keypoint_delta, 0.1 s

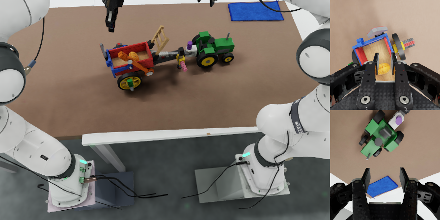R 159 589 760, 24 96 12, -78 12 61, 54. L -206 646 683, -22 97 -4, 6 6 100, 24. Camera 914, 0 90 44, 100 0 0

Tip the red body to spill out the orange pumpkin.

R531496503500501489504498508 L540500513504502500516502491
